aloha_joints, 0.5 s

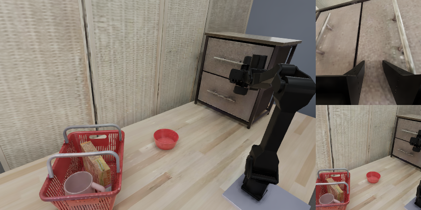R joints -52 90 63 18 -5 -84, 319 -387 292, 67 -72 -17, 2 -20 98, 34. Camera -85 542 536, 67 -59 -45, -64 -77 6
[-0.908, 1.572, 1.092, 0.310, -0.086, -1.465, 0.40]

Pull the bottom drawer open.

[-0.879, 1.654, 0.717, 0.810, -0.188, -1.477, 0.44]
